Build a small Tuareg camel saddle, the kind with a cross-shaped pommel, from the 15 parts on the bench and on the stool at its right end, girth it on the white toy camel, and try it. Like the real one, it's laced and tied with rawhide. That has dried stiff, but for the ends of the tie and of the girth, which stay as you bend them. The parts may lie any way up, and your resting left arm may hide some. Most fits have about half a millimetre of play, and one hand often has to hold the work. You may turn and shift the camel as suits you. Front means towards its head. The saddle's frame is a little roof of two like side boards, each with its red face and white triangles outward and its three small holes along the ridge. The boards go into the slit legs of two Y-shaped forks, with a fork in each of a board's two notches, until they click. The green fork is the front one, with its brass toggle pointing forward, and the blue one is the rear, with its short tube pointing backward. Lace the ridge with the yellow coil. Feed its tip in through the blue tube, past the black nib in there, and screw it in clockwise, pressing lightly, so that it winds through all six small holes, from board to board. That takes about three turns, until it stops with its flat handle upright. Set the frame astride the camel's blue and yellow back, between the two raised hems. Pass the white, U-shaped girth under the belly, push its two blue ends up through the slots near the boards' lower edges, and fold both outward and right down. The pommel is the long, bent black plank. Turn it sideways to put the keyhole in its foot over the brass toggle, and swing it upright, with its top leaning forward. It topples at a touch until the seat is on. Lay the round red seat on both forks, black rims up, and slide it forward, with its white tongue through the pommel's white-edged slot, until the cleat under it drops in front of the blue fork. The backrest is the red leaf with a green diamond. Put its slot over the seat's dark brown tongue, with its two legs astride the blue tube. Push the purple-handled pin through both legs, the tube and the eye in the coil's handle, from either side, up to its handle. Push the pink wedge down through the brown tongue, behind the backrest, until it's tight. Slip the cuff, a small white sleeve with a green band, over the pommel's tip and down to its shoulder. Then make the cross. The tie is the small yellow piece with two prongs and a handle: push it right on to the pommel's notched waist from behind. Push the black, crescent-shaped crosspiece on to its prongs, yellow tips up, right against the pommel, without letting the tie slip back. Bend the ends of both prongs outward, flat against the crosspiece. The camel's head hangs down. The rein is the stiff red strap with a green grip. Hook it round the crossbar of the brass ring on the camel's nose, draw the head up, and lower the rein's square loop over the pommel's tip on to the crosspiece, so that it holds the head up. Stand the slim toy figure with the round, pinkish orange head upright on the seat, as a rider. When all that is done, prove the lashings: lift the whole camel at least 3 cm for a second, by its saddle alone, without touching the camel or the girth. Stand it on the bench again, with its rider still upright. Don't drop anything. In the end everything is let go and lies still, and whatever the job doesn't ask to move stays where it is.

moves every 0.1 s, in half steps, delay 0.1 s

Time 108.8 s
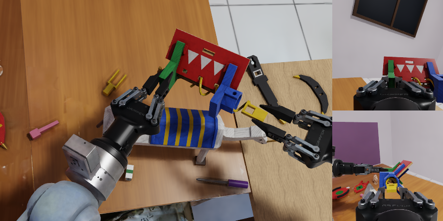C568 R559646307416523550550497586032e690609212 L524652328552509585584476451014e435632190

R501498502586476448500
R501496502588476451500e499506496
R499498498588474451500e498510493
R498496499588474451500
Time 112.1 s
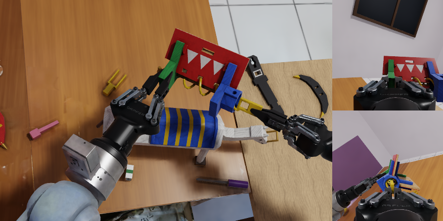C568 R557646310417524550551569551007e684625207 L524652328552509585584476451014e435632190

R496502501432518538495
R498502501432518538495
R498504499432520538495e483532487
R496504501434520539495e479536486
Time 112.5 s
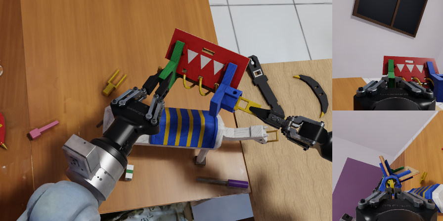C568 R557646311417525550530595502007e682629206 L524652328552509585584476451014e435632190

R496502501434520541495
R498502499462510524495
R500502500490502505495
hold
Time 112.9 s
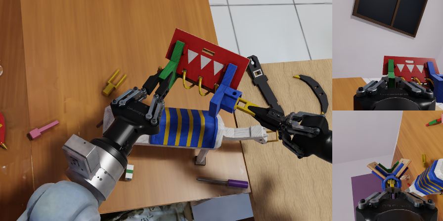C568 R557647312417524550512595473007e679633204 L524652328552509585584476451014e435632190

hold
hold
R500500500500500500527
R500500500500500500527
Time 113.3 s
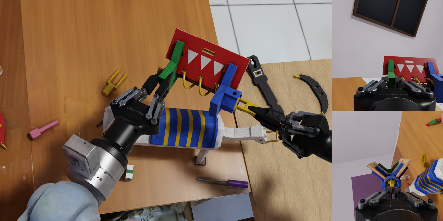C568 R557647312417525550512595472010e679633204 L524652328552509585584476451014e435632190

R500500500500500500521
R500500500500500500506
hold
hold
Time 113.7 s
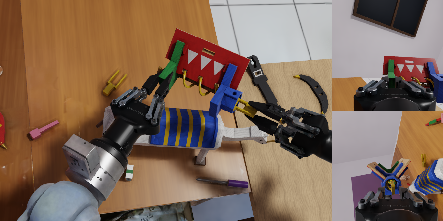C568 R557647312417525550512595472032e680633204 L524652328552509585584476451014e435632190

hold
R502500501538488478500
R502500499576478456500
R502502499586476448500
R501502498586474448500
R499500498586474448500
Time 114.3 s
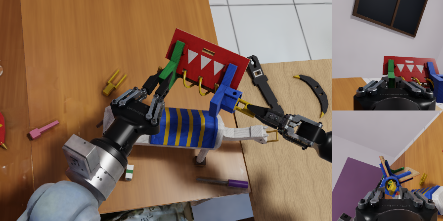C568 R556646311417524550544583534032e681630205 L524652328552509585584476451014e435632190

R502502501586476448500
R501502498586474448500
R501502498587474446500
R502502501588476449500e505488506
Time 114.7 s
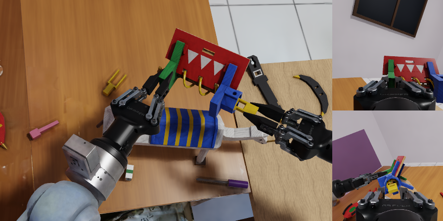C568 R556647310417523550555532577032e683626208 L524652328552509585584476451014e435632190

R501500498588474449500e503492503
R501502498586474448500
R502500501586474448500
R502502501586474448500
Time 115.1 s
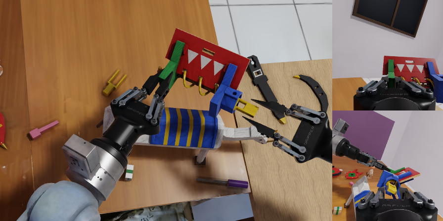C568 R556648309416523549533449580032e685623209 L524652328552509585584476451014e435632190

R504502501586476448500
R502502501586476448500e501498498
R501500498586474448500e499504498
R499496498550486473469
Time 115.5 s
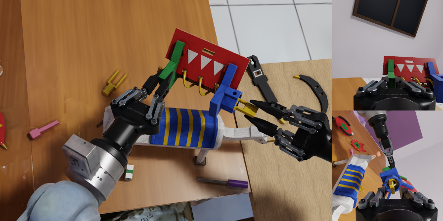C568 R557649310416524549492406532032e685621210 L524652328552509585584476451014e435632190

R501498498512496495469
R502500501500500500479
R502502501500500500495
R502500501501500498495
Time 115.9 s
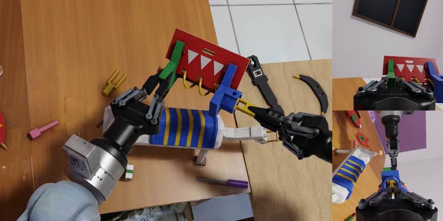C568 R556649310416523549489404527007e685621210 L524652328552509585584476451014e435632190

R502500501501500498495
hold
hold
hold
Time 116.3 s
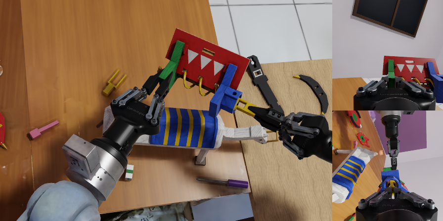C568 R556649310416523549489404527007e685621210 L524652328552509585584476451014e435632190

hold
R499502502470508518495
R497502503440518534495
R496504505432520540495
R497504503432520540495
R497506503432520540495
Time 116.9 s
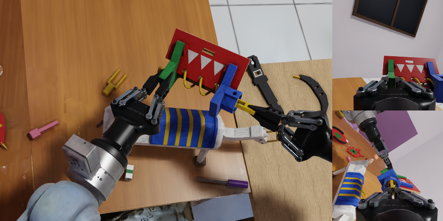C568 R556648310416523549519428567007e684625209 L524652327552509585584476451014e435632190

R497504503430520540495e480540484
R498506501430520540495e476546482
R498506501429520542495
R496506501430520540495
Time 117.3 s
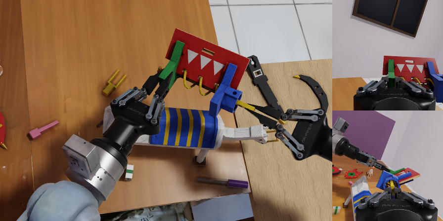C568 R555647310416523550546479587007e680631207 L524652328552509585584476451014e435632190

R496508501430520540495
R496506499432520540495
R496506499432520540495
R496506501430520540495
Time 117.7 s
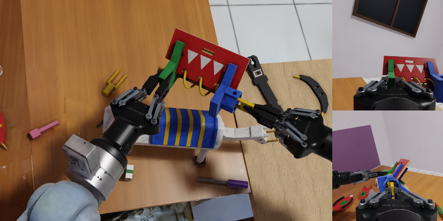C568 R554647311417523550555537574007e675639204 L524652328552509585584476451014e435632190

R494506500430520540495
R494506498431520542495
R496506499431520542495e485516494
R496504499430518540495e499500504
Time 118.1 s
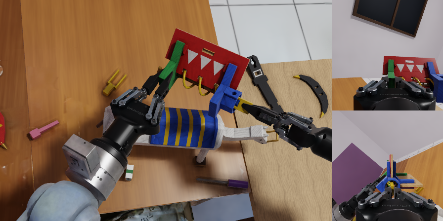C568 R554647313417523551544583534007e668647201 L524652328552509585584476451014e435632190

R494504500430518538495
R494504500432520540495
R494504500431520542495e488510497
R496504499460510524495e499500502
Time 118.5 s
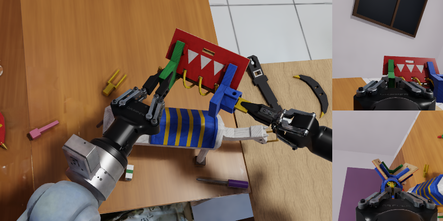C568 R554647314417524550518597482007e666649200 L524652328552509585584476451014e435632190

R496504499491502503495
hold
R497502497
R497502497
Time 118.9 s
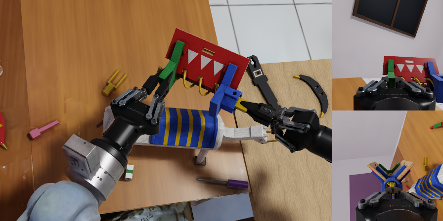C568 R554647314417525550516596478007e666649201 L524652328552509585584476451014e435632190

R497502497
hold
R499502498499500502522
R499502498499500502522
R498500499500500500518
R499498502500500500505
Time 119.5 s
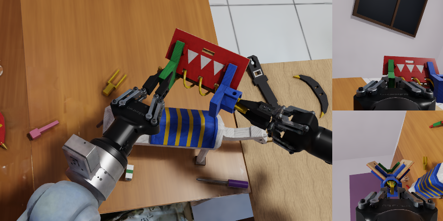C568 R553648313417525550515596478024e666649200 L524652328552509585584476451014e435632190

hold
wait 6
R525492486
R550486473
R556502458506502493500
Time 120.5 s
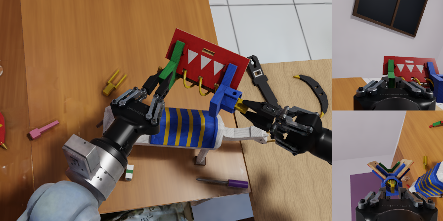C568 R558646311417524550515596478027e669647196 L524652328552509585584476451014e435631190

R547520447509504490500
R509550434516508482500 L505492483501520519490
R480570434524512474500e501500425 L510484467504540537490
R445572423524510474500e480516434 L504470472508546542490
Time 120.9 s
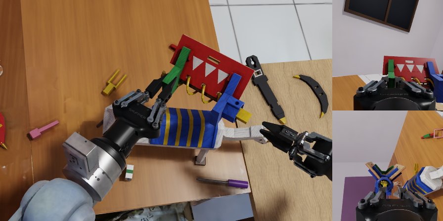C568 R563655302425528560527596489027e673644184 L526651323563515576578487439014e432627191

R434568426523510471500 L509472478509546540490
R445550440516508482500 L509474484510548538490
R460540453509504490500 L507472490512548537490
R484524477506502495500 L509470498515548536490e512490564
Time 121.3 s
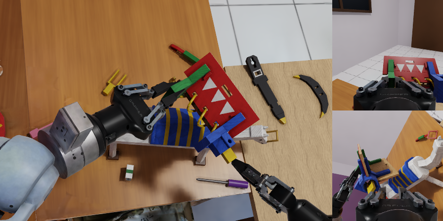C568 R553666291434530568541591500027e669647175 L529647317580531551550511414014e429618199

R493510488 L515470500515548534490e522496575
L517470505518548532490
L516470509520548531490
L521476508520548531490
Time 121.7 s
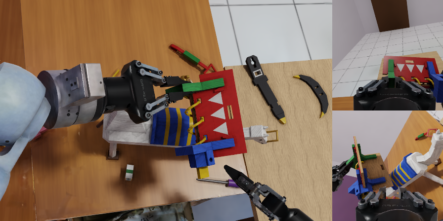C568 R552667289433530568541591500027e668648173 L533643315585547524510530405014e434615215

L520478510520548531490
L522482509522548532490
L522484511524548532490
L522492509523548534490
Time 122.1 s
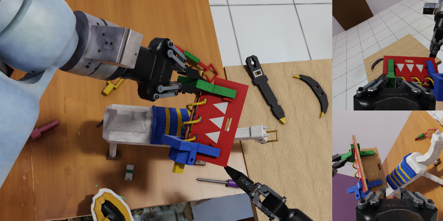C568 R552667289433530568541591500027e668647173 L537640315578562505473541413014e442609230

L524496509523546534490
L526504505523546534490e546436564
L524510503523546534490e544430555
L519520499525544536490
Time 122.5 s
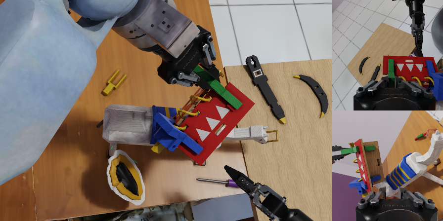C568 R552667289433530568541591500027e668647173 L542641315557582492431542441014e453598245

L520526497524544538490
L522538488524544540490
L521546485524544540490
L518562476521544542490
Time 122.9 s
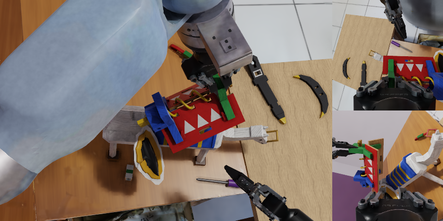C568 R552667289433530568541591500027e668647173 L546648314529595495408527473014e462589253

L515574471521544544490e546466526
L513572469514536537490e543470523
L507566469511528533490
L501538484505514518490
